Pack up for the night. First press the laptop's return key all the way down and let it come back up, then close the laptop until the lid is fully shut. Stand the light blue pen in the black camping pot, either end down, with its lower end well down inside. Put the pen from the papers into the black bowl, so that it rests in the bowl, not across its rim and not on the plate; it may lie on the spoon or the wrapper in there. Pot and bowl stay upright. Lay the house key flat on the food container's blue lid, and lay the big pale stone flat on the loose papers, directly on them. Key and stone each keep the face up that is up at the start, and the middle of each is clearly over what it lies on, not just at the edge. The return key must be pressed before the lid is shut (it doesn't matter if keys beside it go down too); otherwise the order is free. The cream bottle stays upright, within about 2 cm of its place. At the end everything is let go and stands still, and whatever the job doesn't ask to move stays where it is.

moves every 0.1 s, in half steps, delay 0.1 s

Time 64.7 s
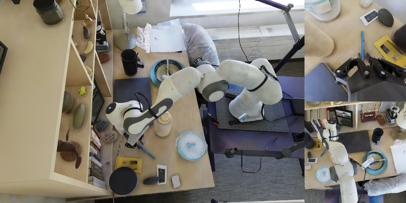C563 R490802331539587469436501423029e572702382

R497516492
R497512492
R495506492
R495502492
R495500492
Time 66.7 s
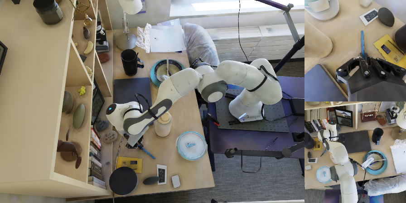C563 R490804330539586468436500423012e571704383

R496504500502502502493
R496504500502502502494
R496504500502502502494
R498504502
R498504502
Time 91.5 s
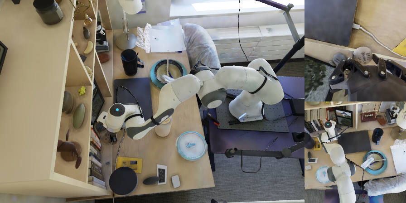C563 R443800345475596492531500405071e572706378

R548408557500510498490
R557420581500514498490
R566440592500514496490
R570458592498514496490
R560478562498510498490
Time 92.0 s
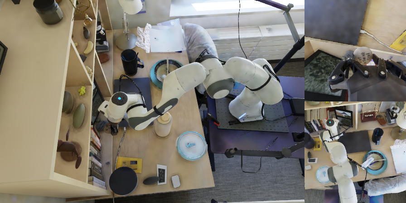C563 R447786356474597495525501403071e576690383

R558482556496512498490
R556480557496512498490
R556476565496514500490
R545478549496512500490
R547476551496514500490
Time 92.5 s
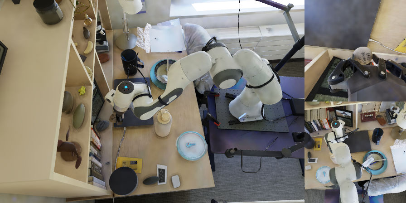C563 R454782371475597498516502401071e581678388

R549476553494516500490
R552476563494518500490
R543482547494514500490
R543482549494514500490
R545482551494516502490
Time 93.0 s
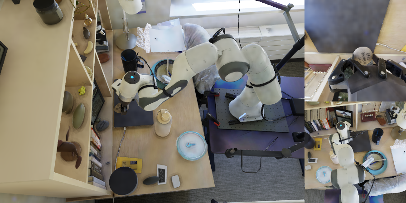C563 R461778384475597501506503400071e586669392

R550482559494518502490
R541484543494514502490
R543484545492516503490
R543484549492518503490
R548486559494520502490
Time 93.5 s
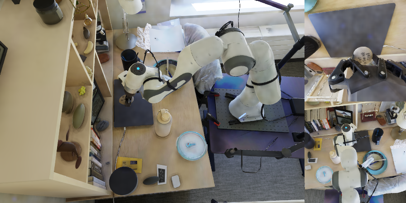C563 R468776397475597504496503400071e592663394

R539488544494516502490
R539488546494516502490
R541488547494518502490
R546488557494522502490
R535490542494516502490
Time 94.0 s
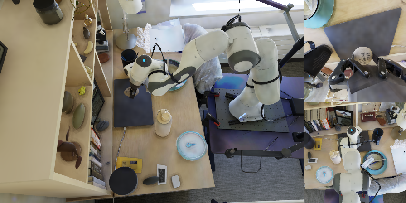C563 R476774410476597507483503401071e596659397

R537490546494518504490
R537490548494520504490
R544490557494522504490
R533492542494516504490
R535490546494518504490
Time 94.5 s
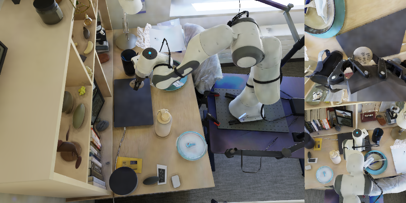C563 R484774423477597510470503405071e601655399

R537492548494520504490
R542492557494522504490
R531492542496516504490
R531494546496518504490
R533494550496520504490
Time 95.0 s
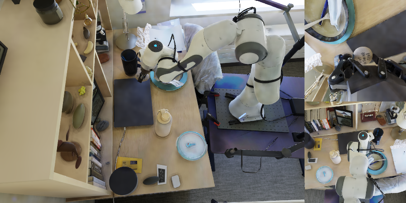C563 R492773436478597513458502409071e605653402

R538496560496522504490
R527496544496516504490
R527496548496518504490
R529496552496520504490
R534498562496522504490
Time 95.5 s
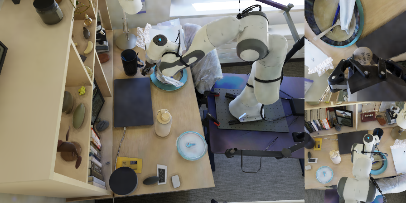C563 R499773448480597515446502416071e607651404

R525498547496516504490
R525498550496516504490
R525500552496518506490
R528502562498522506490
R519502547498516504490
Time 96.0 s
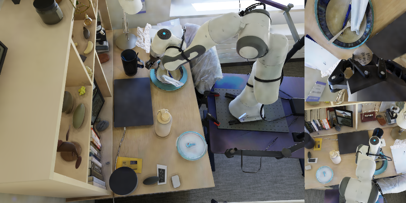C563 R507774461482597518435502424071e609651406

R519504549498516504490
R520506555496518504490
R524510567496520504490
R515510553498516504490
R516514557498516504490
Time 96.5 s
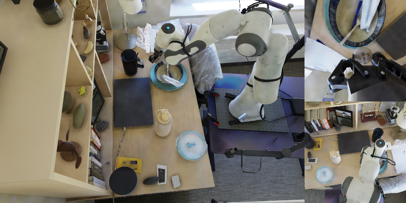C563 R514774473485597520426502433071e610651409

R514520559498518504490
R515524571498520504490
R506522558498514504490
R504524564500514504490
R502524570500516504490
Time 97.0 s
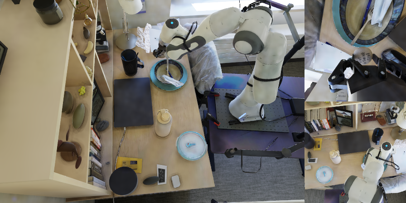C563 R522777485487597521418502442071e609652412

R503528580500518504490
R496524566500514504490
R494528570500514504490
R497530574500514504490
R499534584500516504490
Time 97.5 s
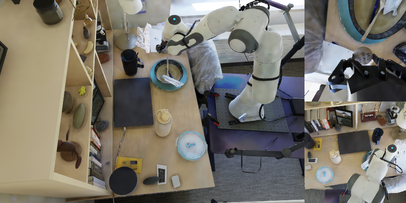C563 R528780497489597522413502451071e607654416

R494530568500512504490
R495532572500510504490
R495536576500510504490
R497538586500512504490
R492532569500508504490
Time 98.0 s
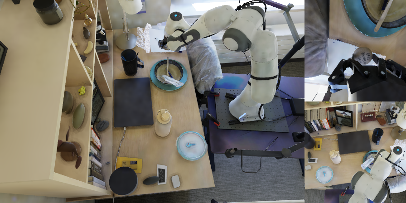C563 R533784510492597523408501461071e604659422

R492536571500506504490
R495538574500506504490
R493536573500506504490
R495540576500504504490
R492544571498502504490
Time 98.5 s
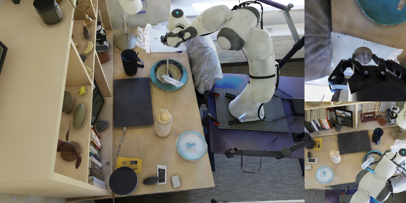C563 R538789522494597525405502470071e602664428

R490542561498500504490
R483546547
R478544535498496504490
R474542526498496504490
R473538522498494504490
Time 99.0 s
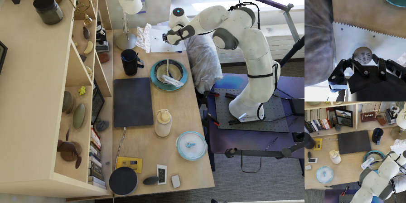C563 R542794532495597526403502474071e600669433

R471532518498494504490
R471530514498494506490
R471530510498494506490
R472530508498494506490
R472530506498492506490
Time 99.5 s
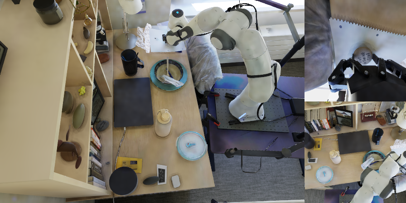C563 R542798534496597526403503475071e598672435

R472530506498492506490
R472526506498492506490
R472522506498492506490
R472518506498492506490
R472514506498492506490
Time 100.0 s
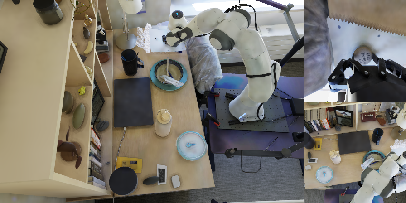C563 R542800534496596526403503475071e598674436

R474514506496492506490
R474514506496492506490
R478514505498494504490
R482512505498494502490
R482510503498494502490
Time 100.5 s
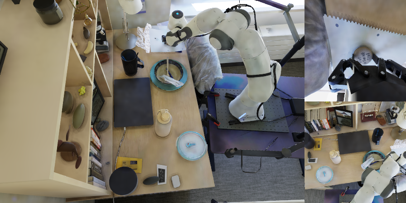C563 R541801534494597525403501474071e598675436

R484510501498494502490
R484510501
R486510499
R486510499
R486510499
R486510499
R486510499
R488508501
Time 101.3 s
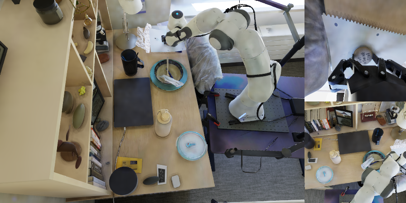C563 R540801534494597525404501474071e598675437

R492506503
R496504504
R498504502
hold
R500504498
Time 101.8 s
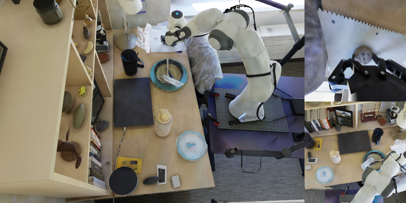C563 R539802535492597525404500472071e597676437

R502504496
R502504496
R502502496
R502502496
R502502496
R502502496
R502502496500502500518
R502502496500502500518
R502502496500500500518
